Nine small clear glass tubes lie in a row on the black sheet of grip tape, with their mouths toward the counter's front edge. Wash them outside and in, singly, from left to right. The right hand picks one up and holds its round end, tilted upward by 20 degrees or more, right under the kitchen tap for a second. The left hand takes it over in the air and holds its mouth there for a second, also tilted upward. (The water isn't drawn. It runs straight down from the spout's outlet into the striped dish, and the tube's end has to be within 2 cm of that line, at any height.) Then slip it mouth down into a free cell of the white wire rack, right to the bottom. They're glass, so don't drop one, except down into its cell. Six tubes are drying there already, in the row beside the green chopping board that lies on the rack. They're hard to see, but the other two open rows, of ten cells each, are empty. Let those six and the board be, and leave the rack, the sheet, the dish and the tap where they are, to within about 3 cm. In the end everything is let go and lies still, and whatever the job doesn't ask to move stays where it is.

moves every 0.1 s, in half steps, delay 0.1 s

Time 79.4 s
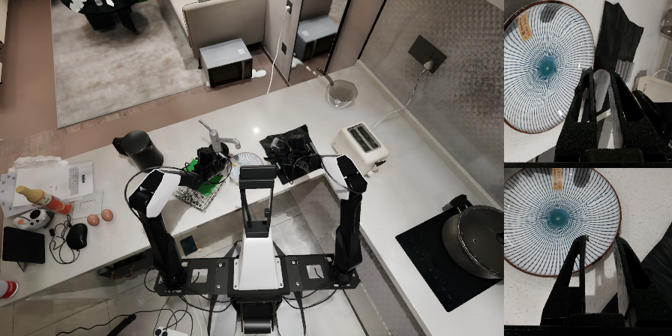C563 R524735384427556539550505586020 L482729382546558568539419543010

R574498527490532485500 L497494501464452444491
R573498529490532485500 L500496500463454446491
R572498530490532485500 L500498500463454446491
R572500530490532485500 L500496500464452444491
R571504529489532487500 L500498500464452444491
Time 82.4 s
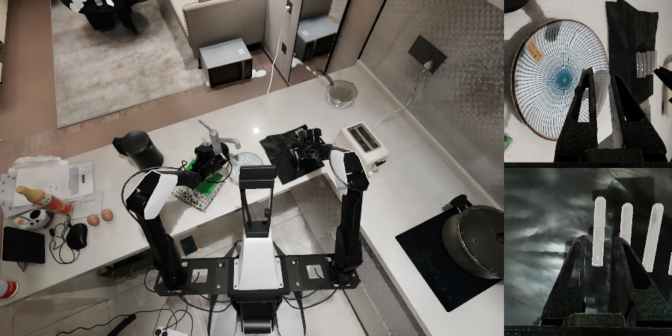C563 R562748399476582552591501541020 L481727382545557569572431510010

L498502499547562573491
L498502499548562572491
R504500500 L484494484530540541491
L466486470511516508491
L449480461509512500491
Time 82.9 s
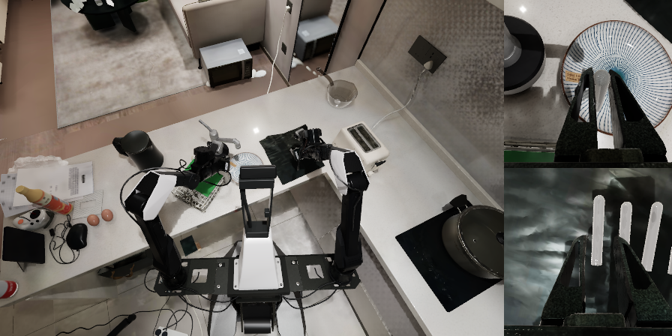C563 R562748399476582552591500541020 L480726380548556567587483453010

L444482456511512501491
L439488453508510502491
L440492451508512502491
L439496453510510503491
L439500453510510503491
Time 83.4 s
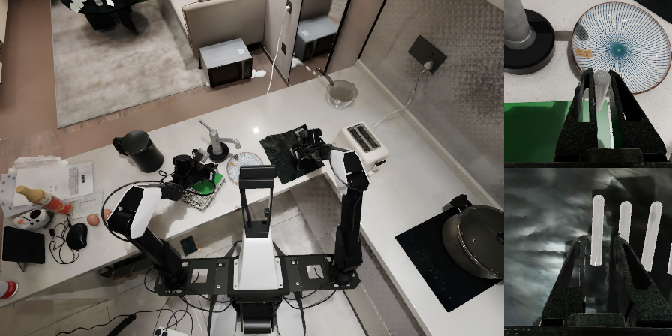C563 R562748399476582552591500541020 L468722369556551566580487441010

L440502451508510502491
L437502452508508502491
L437502452510508503491
L436504454510508503491
L441506458508506502491
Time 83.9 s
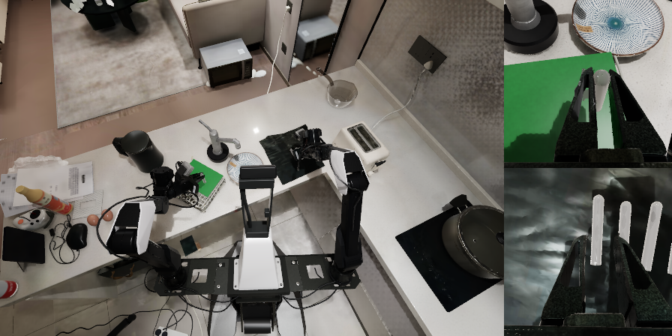C563 R562748399476582552591500541020 L455721356564545562572494431010

L444510460505504503491
L453512465504506502491
L459512471504504502491
L466512479502502501491
L471514482500502500491
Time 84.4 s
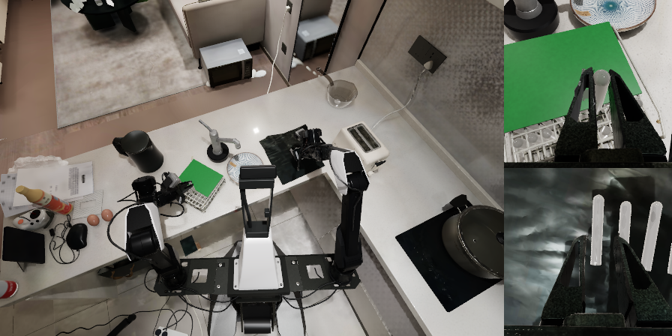C563 R562748399476582552591500541020 L445722348568541560566501425010

L476516485498504499491
L481516489
L488516498498502499491
L494516499
L496518500499504497491
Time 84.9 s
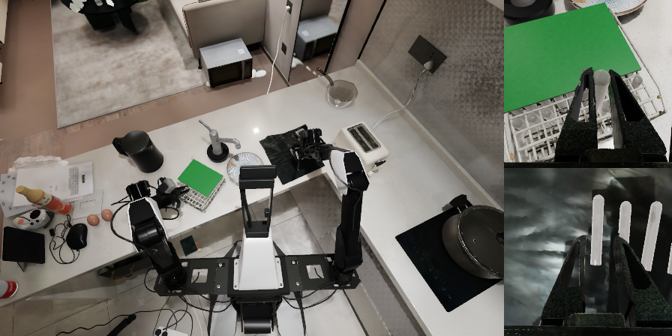C563 R562748399476582552591500541020 L442726344570542558563501422010

L498518499
L497518501496502498491
L498518499496504498491
L498512499
L498506499
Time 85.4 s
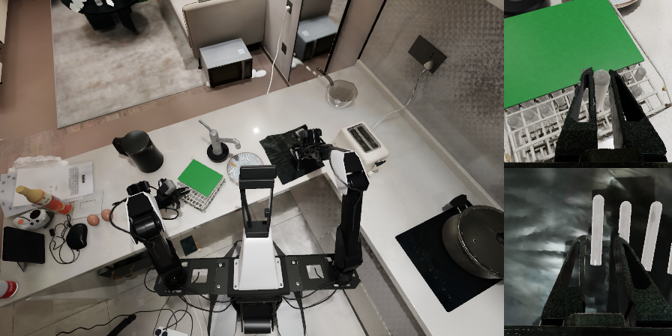C563 R562748399476582552591500541020 L441729344572542555561501420010

hold
hold
L497502501
L495502502
L494506503
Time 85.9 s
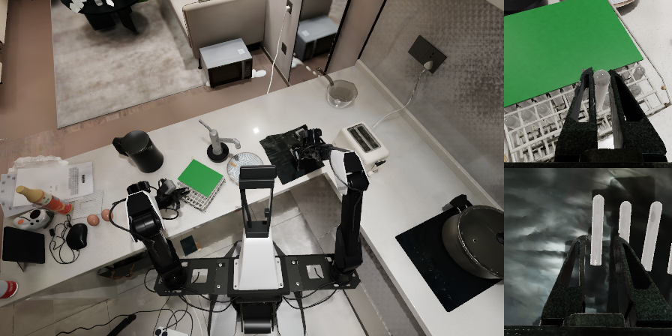C563 R562748399476582552591500541020 L441730344573541555560500420010

L496506503
L497506501500502500491
L500506500
L500510500
L500512500498502499491
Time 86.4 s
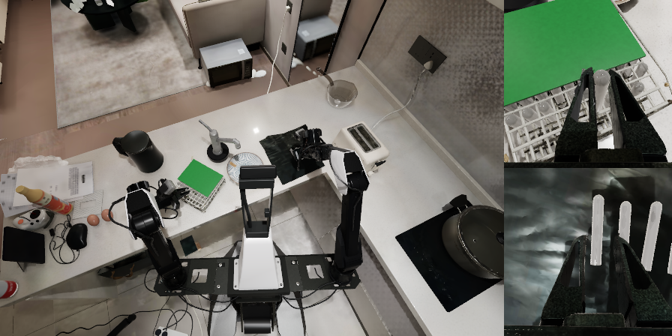C563 R562748399476582552591500541020 L441731345573541554559501419010

L500516500
L501518498498504499491
L501520498
L499520497491500500491
L497520496490498501491
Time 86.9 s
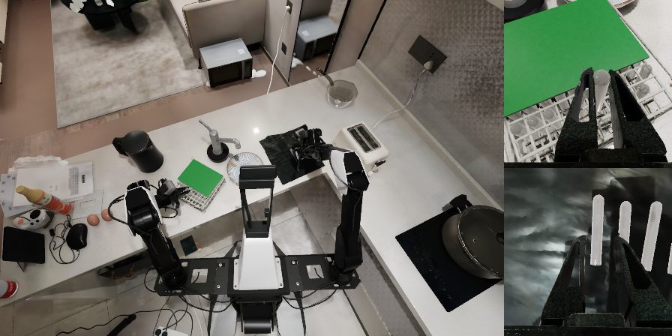C563 R562748399476582552591500541020 L441731345576538553556505417010

L496520495490496501491
L496520495490496501491
L496520495492496502491
L496520495492496502491
L496520495492496502491
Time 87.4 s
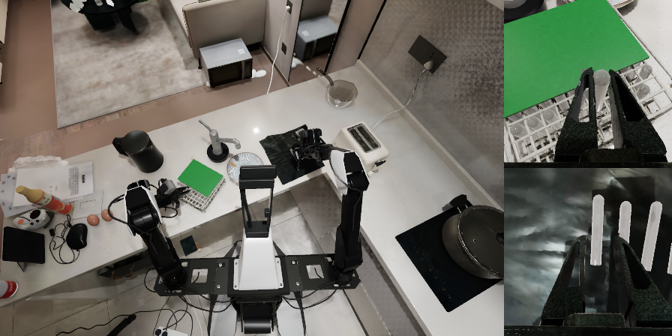C563 R562748399476582552591500541020 L441731345576538553556504417010

L496520495490496501491
L496520495490496501491
L496520495490496501491
L496520495490496501491
L496520495490496501491
L496520495490496501491
L496506495490492501491
L496492495490488501491
L497480496494488503491
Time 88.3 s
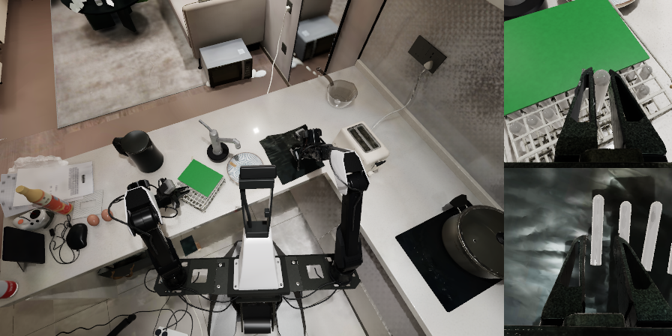C563 R562748399476582552591500541020 L441731345574540554558502418010

L499468497499492502491
L498468499502492501491
L497472501502492501491
L497488501
L497500501
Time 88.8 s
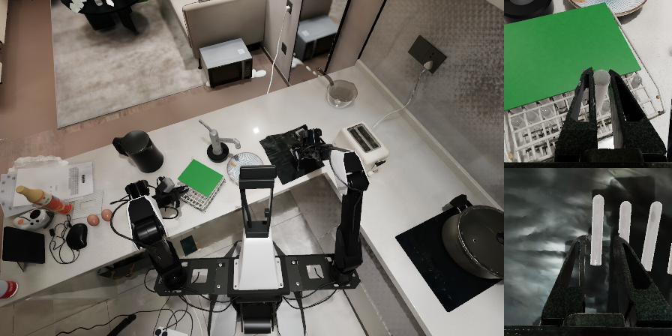C563 R562748399476582552591500541020 L441725344571541557563499423010

L497510501499502502491
L498514499
L498518499498502499491
L498516499500504500491
L500518500
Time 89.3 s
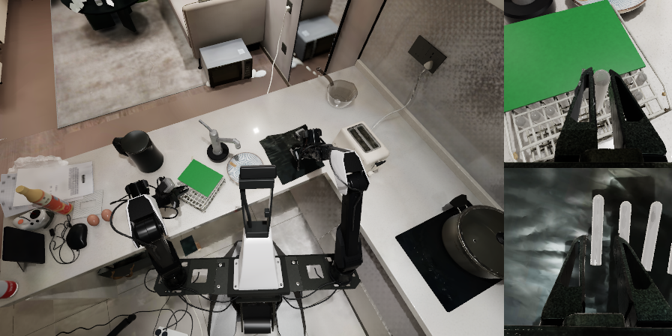C563 R562748399476582552591500541020 L441727345571542557562502422010

L500516500496504498491
L501510498
L501506498
hold
hold
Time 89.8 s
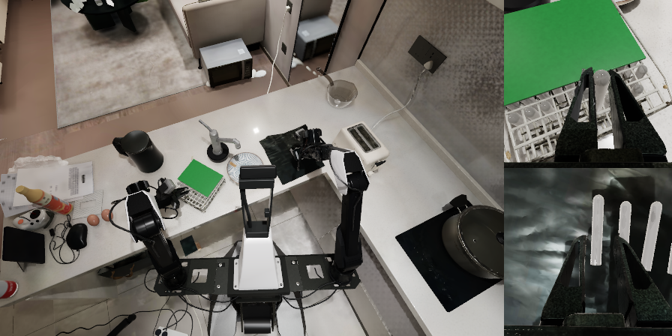C563 R562748399476582552591500541020 L441729344572543555561500420010

hold
L502504501
L502506501
L503508499500502500491
L501510498
L501512498498504499491
L501512498
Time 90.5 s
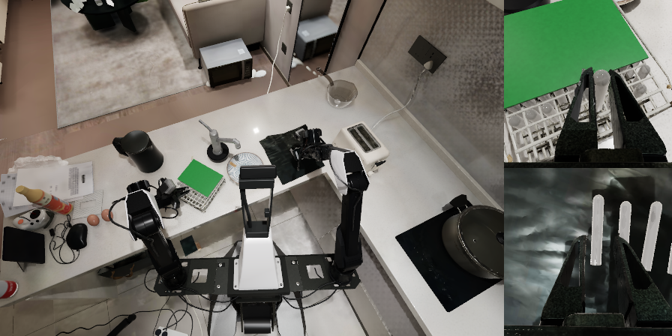C563 R562748399476582552591500541020 L441730345573542554559502419010

L501514498496504498491
L500516500
L499514502
L500506500
hold
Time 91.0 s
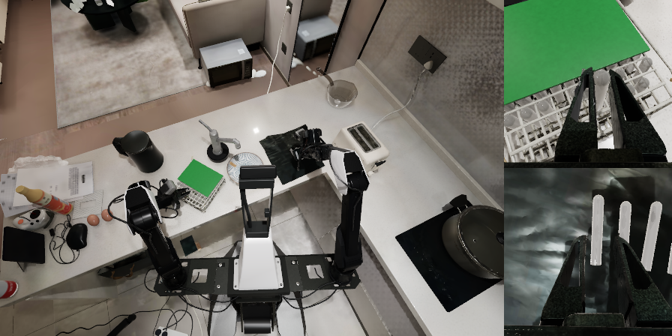C563 R562748399476582552591500541020 L441733345574542552557501418010

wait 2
R502514496 L501506498500502500491
R503528490 L501510498
R504536489 L500514500498504499491
R503538490 L501514498
R501534494 L500512500498502499491
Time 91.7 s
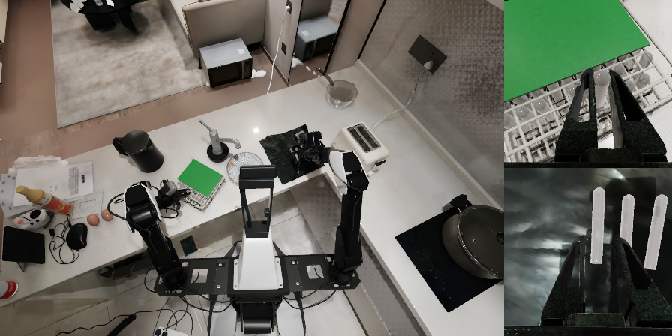C563 R563752398476582553591500540020 L441735344575542551556500417010

R502530496 L500510500500504500491
R501524498 L500512500
R501522498 L500512500
R499516497 L501506498
R499516497 L501506498500502500491
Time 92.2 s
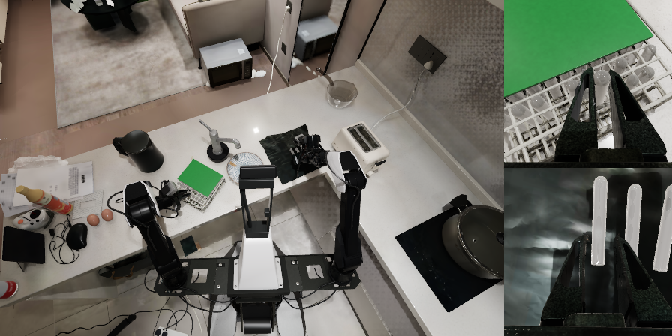C563 R563757398476582553592500540020 L441738345576542549554501416010

R500516500 L501508498500504500491
R500520500 L500512500
R499522497 L500512500497502496491
R499516497 L500508500
R499510497 L500504500
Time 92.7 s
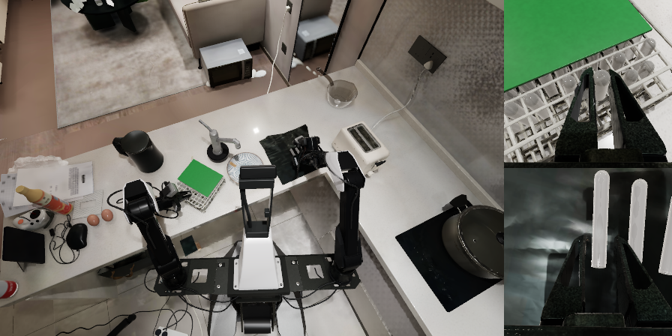C563 R563760398477582553592500540020 L441740344577542547552500415010

hold
hold
hold
R500502500500500500480 L502500501500500500521
R500502500500502500480 L500500500500500500521
R500502500500502500490 L500500500502500501515
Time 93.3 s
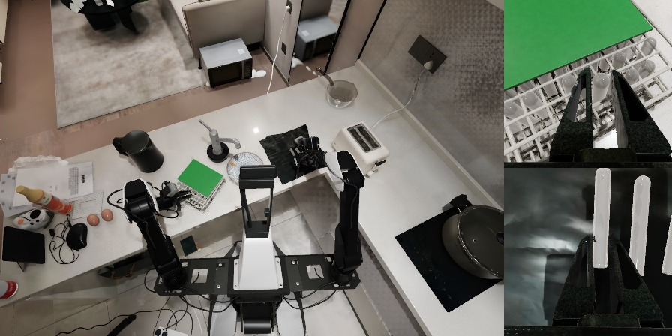C563 R563761398476582552591500540010 L441740344578542547552499415021

R498502499500500500491
R498500499500500500491
hold
hold
R500484500 L500482500500496500500
R500466500 L500464500499494502500
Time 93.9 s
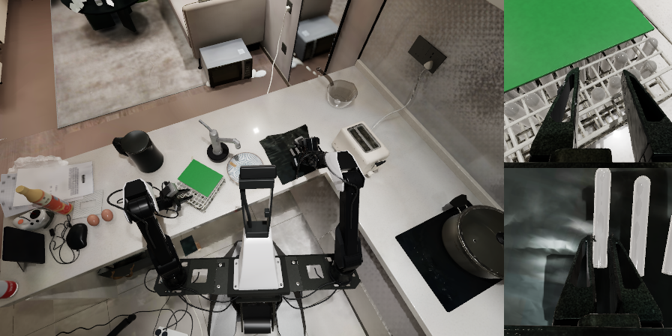C563 R563761398476582552592501540010 L441740344577542548552500415030

R496442498 L506444506498488499500
R492420502504498502491 L510434515496480495500
R469420499510488508491 L529448527493478492500
R448430495513480509491 L547466530488478484500
R434450487512476511491 L558482532485480481500
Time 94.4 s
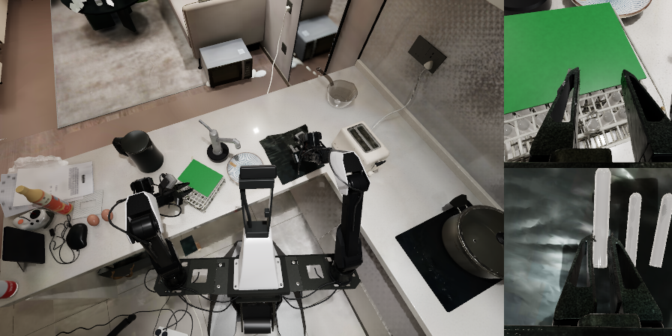C563 R560749397473581552590502544010 L444728349571541557566487426030

R429462484511474513491 L560488533484480480500
R427472483513472514491 L563490534483482477500
R425476482513472514491 L563494534481482476500
R425480479513472514491 L563502534479482475500
R425482479513472514491 L565502535481482476500
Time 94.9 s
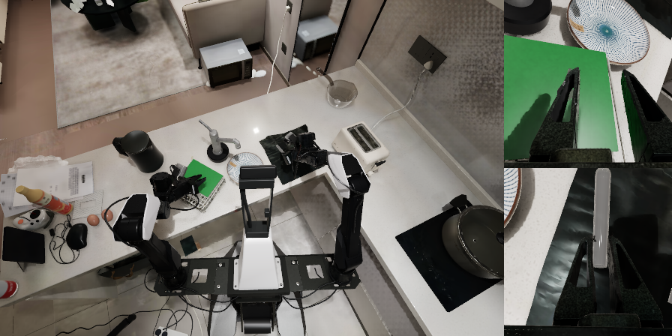C563 R543742393452572551577505564010 L457726358565539565576462447030

R425486479511472513491 L564504537478480477500
R425490479511472513491 L563502539478480477500
R424496481511472513491 L563500539479482475500
R425498479509472512491 L563502539479482475500
R429498480509474512491 L560504540480480478500
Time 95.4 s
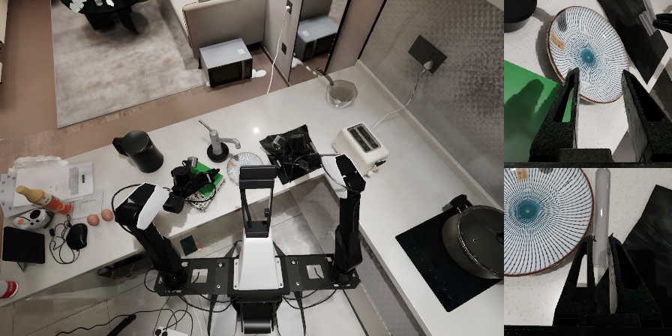C563 R526739388433560544558505581010 L471727368559539571573437474030

R432496483510476510491 L559502539482482479500
R441496486509480509491 L553502533483484481500
R448496487507482508491 L545504529485486485500
R457498490505484507491 L538502523489490487500
R464496492505486507491 L532502520490490490500
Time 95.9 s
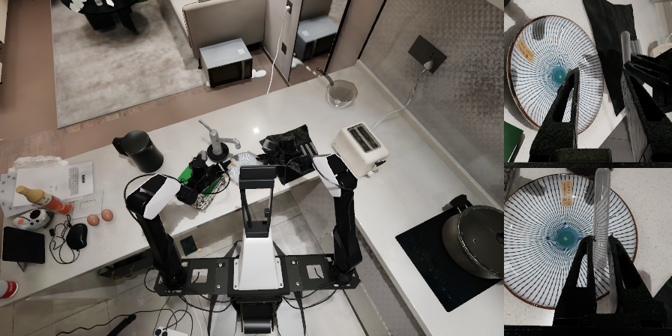C563 R512738384421551535542503590010 L482727377554540574563423496030

R472496494504490505491 L525504516491492491500
R474498493504492505491 L522502514493494492500
R478498495504492505491 L516504513494494494500
R480498496503492504491 L517502511494494494500
R486498497 L511502506
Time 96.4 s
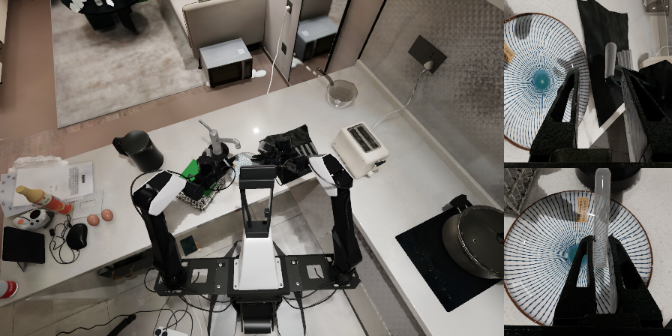C563 R507737383417546531535502594010 L487727380552541575557418505030

R486498497502496501491 L511502506496498498500
R485498494502494501491 L511502508495496497500
R481498492501494503491 L513502509496496495500
R481498494501494503491 L513502509496496495500
R487498495 L508502507
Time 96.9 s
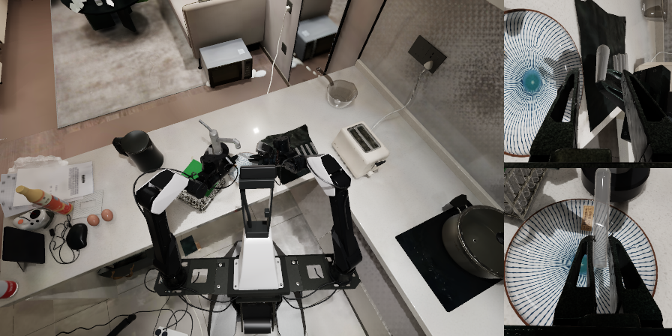C563 R504737383415545528532501595010 L490728382551542575554416510030

R492500498 L505502503
R495500497
R496500498
R497498496
R497498496
R496498498
R496498498
R496498498
R496498498
R497498496
R497500496
R496500498
R496498498
R497498496 L505504507
R497498496 L508508515
R496498498 L509510516
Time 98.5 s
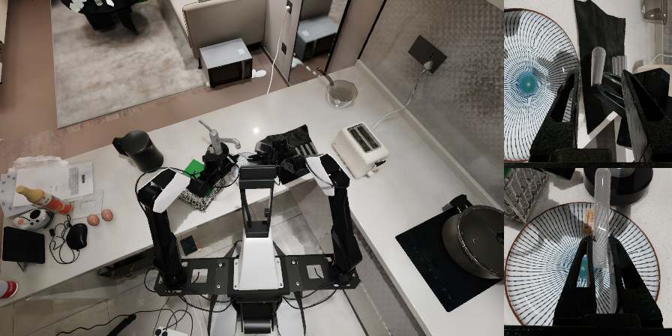C563 R503737383415544528531500595010 L491728383550542576553416511030

R496498498 L508508515
R496498498 L506506515
R497498496 L504506514
R497498496 L503506511
R496498498 L503506511
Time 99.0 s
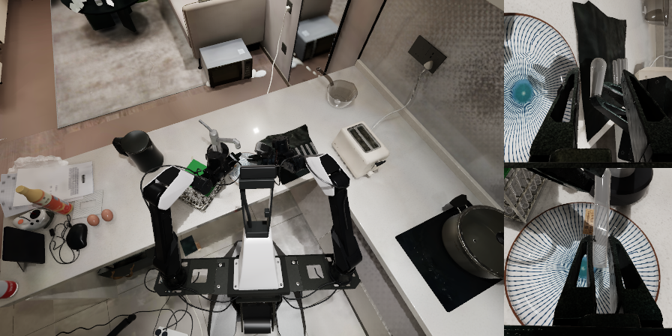C563 R503737383415544528531500595010 L493730386550542575553416511030

R496498498 L504506514
R497498496 L504508514
R497498496 L500506509
R496498498 L497502505
R496498498 L496500503
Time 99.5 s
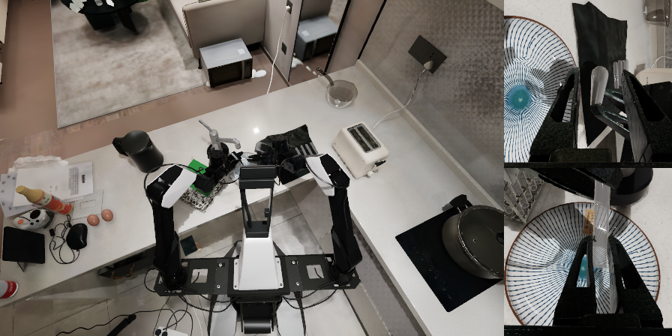C563 R503737383415544528531500595010 L495731388551542575553416511030

R496498498 L496500503
R496498498 L496500503
R497498496 L496500503
R497498496 L496500503
R496498498 L496500503
R496498498 L496500503
R497498496 L496500503
R497498496 L496500503
R496498498 L496500503
R496498498
R496498498
R496498498
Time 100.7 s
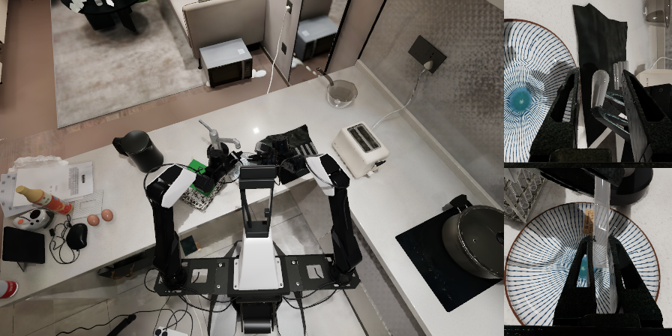C563 R503737383415544528531500595010 L494731389550542575553416511030

R497498496 L500500500500500500471
R497498496 L500500500500500500471
R496500498 L500500500500500500484
R496498498 L500500500500500500491
R496498498 L500500500500500500491
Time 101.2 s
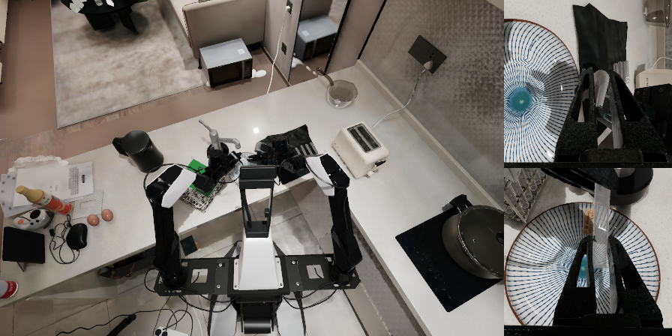C563 R503737383415544528531500595010 L494731389550542575553416511010

R497498496 L500500500500500500491
R497500496
R496498498
R496498498
R497498496
R497498496
R496498498
R496498498
R496498498
R496498498
R496498498
R497500496
R497498496
R497498496
R496498498502498501514
R496498498502498501513
R496498498500498500510
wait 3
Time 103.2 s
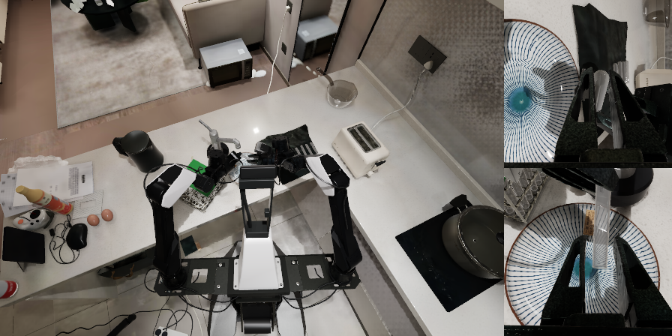C563 R503737383415544527530500595020 L494731389550542575553416511010

R513494493
R527486488
R550478491498506499500 L484496491492496498491
R565468497499510497500 L467490482482490495491
R575472509498516495500 L453480477479488493491
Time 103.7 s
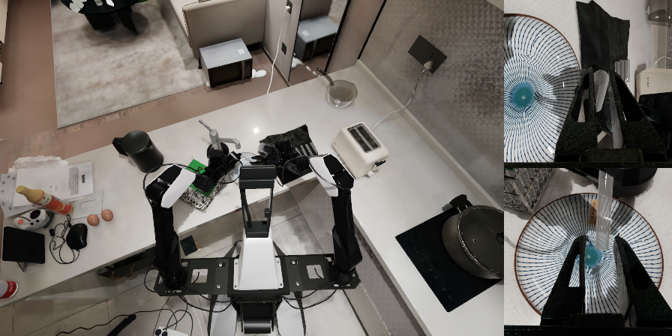C563 R508736380415546527531502595020 L493732388550545574552416516010

R577478517495522493500 L447476476477488492491
R577488522491526491500 L446478473474488493491
R576492523491528488500 L446478473476488494491
R575494525491528488500 L467482485471472470491
R574496527491528488500 L488486498464456449491
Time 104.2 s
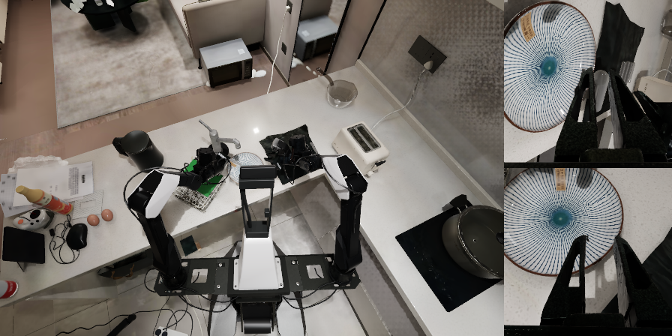C563 R524734384425554538548505588020 L481728381545558568540419543010

R574498527492528486500 L500494500464454444491
R573498529492528486500 L500498500464454444491
R572496530491530488500 L500498500463454443491
R572498530491530488500 L500500500463454443491
R573500529491530488500 L500500500464454444491
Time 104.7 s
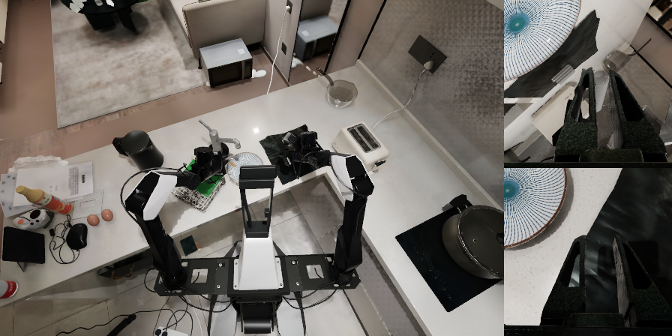C563 R541736390442567547568507573020 L480728381545558568473437572010

R573500529491530488500 L500500500463452446491
R572502530492528486500 L500498500479474468491
R571504529492528486500 L501498498495496493491
R564510526492526489500
R558516523491524491500
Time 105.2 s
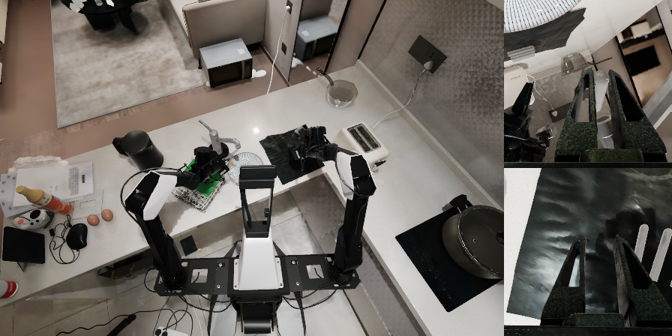C563 R558737397462576553584504554020 L480727381546557568439464571010

R549518518491520491500
R543518517493516492500
R532518513494512494500
R528520511496512495500
R519520506497508496500
